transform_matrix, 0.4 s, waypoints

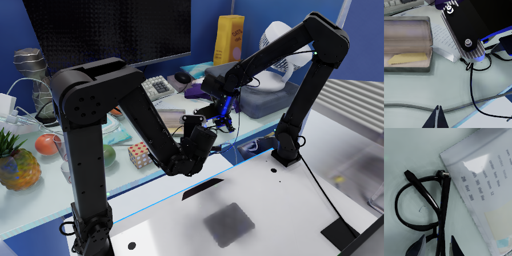R 253 -201 34, 36 -7 -93, 92 -14 37, 24. L 174 -45 68, 79 -48 -39, -52 -85 -1, 0. Camera -308 239 535, 69 -41 -59, -51 -86 0
right matrix: 0.155 0.918 0.364 0.253 0.988 -0.140 -0.068 -0.201 -0.012 0.370 -0.929 0.034; gripper: 0.024
left matrix: 0.328 -0.520 0.789 0.174 -0.209 -0.854 -0.476 -0.045 0.921 -0.009 -0.389 0.068; gripper: 0.000

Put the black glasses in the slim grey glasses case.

right matrix: 0.150 0.920 0.361 0.260 0.989 -0.136 -0.062 -0.201 -0.008 0.366 -0.930 0.020; gripper: 0.000
left matrix: 0.328 -0.520 0.789 0.174 -0.210 -0.854 -0.476 -0.045 0.921 -0.009 -0.389 0.069
